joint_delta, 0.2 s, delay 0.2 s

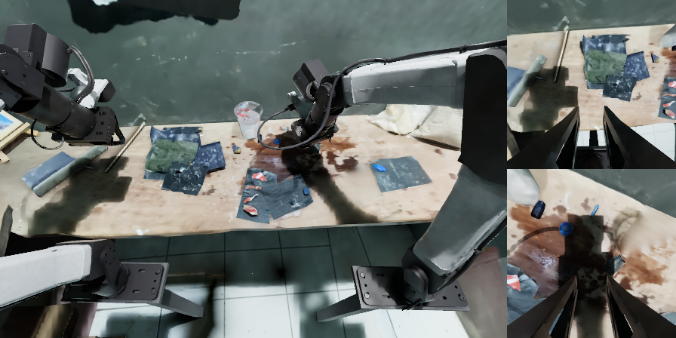R joints 29 104 71 -37 5 2, 359 -130 65, 32 9 -94, 42 -90 6, 42. L joints 3 65 62 -64 2 3, 251 319 191, 40 -1 -91, -1 -100 1, 34. Camera -90 -9 559, 58 4 -81, 2 -100 -3

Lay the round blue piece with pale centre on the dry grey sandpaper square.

R571610592596570694501 L500500500500500500501
